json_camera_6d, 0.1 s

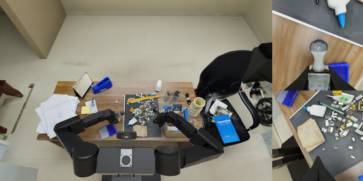R 141 248 1174, -61 37 70, 52 -48 70, 0. L -174 260 1259, 20 48 86, 37 77 -52, 31. Camera 1263, 0 -54 -84
{"right": {"position": [0.141, 0.248, 1.174], "rotation": [-0.596, -0.797, -0.100, 0.523, -0.480, 0.704], "gripper": 0.000}, "left": {"position": [-0.174, 0.260, 1.259], "rotation": [0.908, -0.417, 0.025, 0.369, 0.773, -0.516], "gripper": 0.031}}

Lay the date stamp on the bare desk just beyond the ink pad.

{"right": {"position": [0.142, 0.248, 1.174], "rotation": [-0.597, -0.796, -0.099, 0.524, -0.480, 0.704], "gripper": 0.000}, "left": {"position": [-0.200, 0.218, 1.296], "rotation": [0.894, -0.448, 0.028, 0.401, 0.769, -0.498], "gripper": 0.018}}
